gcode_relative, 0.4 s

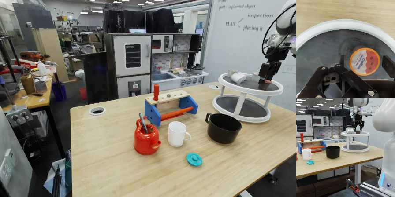R 539 -212 212, -1 0 -100, -1 100 0, 71. Camera 257 631 454, 76 -46 -46, -50 -86 2

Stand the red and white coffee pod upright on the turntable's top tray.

G91 G1 X0.3 Y-0.5 Z41.0 A0.0 B0.0 C0.0 S70.3
